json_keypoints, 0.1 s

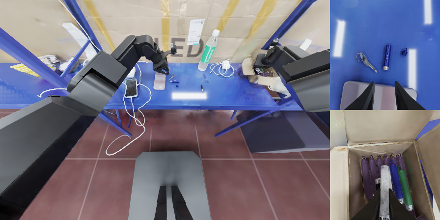R 760 -587 58, 51 -36 -78, -39 -91 16, 11. L 675 13 86, 6 -54 -84, -100 -4 -4, 28. Base. Camera 218 29 446, 49 0 -87, -1 -100 0
{"right": {"points": [697.9, -544.7, 151.6, 765.4, -573.5, 55.4, 753.6, -601.3, 60.3]}, "left": {"points": [668.4, 78.0, 186.3, 651.5, 11.8, 84.8, 699.4, 13.8, 86.8]}, "base": [0.0, 0.0, 0.000]}

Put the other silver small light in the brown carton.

{"right": {"points": [697.3, -545.4, 151.1, 762.8, -579.0, 55.8, 755.1, -597.2, 59.0]}, "left": {"points": [676.5, 57.0, 184.1, 653.9, -5.9, 81.5, 702.3, -6.7, 82.7]}}
